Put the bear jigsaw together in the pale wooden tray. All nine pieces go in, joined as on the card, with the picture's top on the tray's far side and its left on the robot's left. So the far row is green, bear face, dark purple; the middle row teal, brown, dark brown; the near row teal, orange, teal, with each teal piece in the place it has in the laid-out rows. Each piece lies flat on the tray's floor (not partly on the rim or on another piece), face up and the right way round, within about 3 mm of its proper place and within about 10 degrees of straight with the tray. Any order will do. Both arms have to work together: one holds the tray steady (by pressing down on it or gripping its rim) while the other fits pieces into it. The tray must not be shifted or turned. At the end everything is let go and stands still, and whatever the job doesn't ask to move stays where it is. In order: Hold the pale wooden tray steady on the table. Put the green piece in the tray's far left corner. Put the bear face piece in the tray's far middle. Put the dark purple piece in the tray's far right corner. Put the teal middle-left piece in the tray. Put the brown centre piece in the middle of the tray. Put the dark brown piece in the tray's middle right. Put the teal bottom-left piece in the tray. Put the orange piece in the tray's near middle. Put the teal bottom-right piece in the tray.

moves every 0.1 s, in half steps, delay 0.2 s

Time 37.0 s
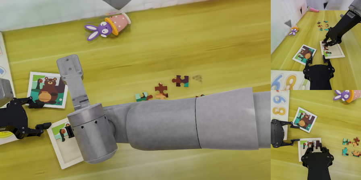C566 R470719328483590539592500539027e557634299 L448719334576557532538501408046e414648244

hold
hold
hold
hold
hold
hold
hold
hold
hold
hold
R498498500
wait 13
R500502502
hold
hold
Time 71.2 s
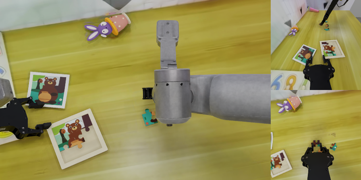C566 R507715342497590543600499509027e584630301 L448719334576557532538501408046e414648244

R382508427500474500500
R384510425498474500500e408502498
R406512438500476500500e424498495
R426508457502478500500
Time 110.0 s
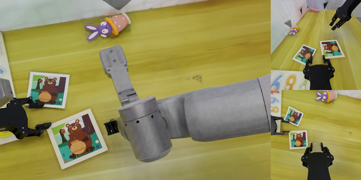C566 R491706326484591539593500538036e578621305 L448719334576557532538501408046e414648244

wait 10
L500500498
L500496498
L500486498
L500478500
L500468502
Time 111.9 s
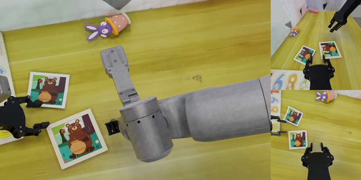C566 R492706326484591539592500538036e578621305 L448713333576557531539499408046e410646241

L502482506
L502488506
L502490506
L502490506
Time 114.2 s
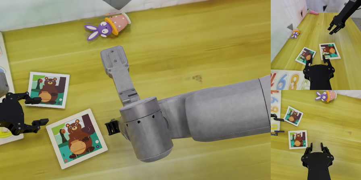C566 R492706326484591539592500538036e578621305 L448711333576557531538500408046e408643241

hold
hold
hold
hold
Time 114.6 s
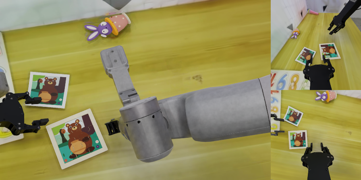C566 R492706326484591539592500538036e578621305 L448711333576557531538500408046e408643241

hold
hold
hold
hold
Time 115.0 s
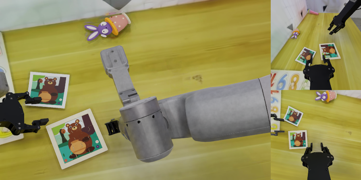C566 R492706326484591539592500538036e578621305 L448711333576557531538500408046e408643241

done
